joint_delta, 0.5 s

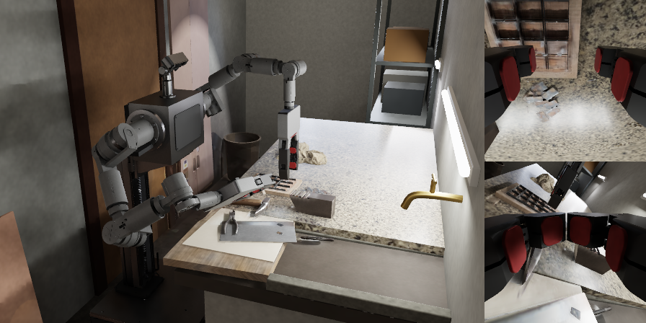R joints 128 -61 78 91 101 -74 93, 467 -139 116, 26 95 -19, 81 -10 58, 1. L joints 150 -101 -98 -29 2 -88 -10, 487 182 57, 3 0 -100, 11 99 0, 106. Camera 936 -1679 798, -32 88 -34, 94 34 0

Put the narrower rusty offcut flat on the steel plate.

R513520510456516477510499 L501505493500507503500499
